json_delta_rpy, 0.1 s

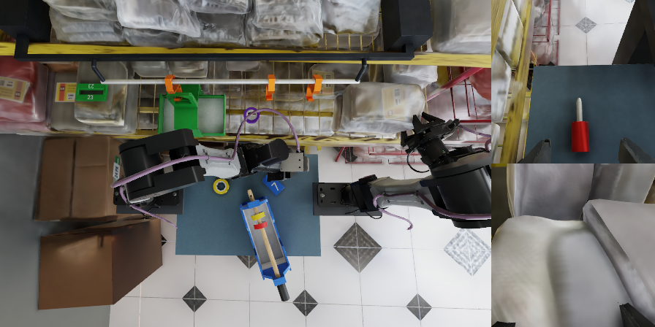R 221 -452 106, 92 31 -26, -25 -7 -97, 47. L 92 -146 3, -1 -76 -65, -100 0 1, 37. Camera 0 -4 775, 13 2 -99, 1 -100 -2

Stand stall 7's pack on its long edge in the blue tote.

{"right": {"position": {"x": -0.3, "y": 0.3, "z": -0.2}, "rotation": {"roll": -0.1, "pitch": 0.0, "yaw": 0.1}}, "left": {"grip": 0.43}}
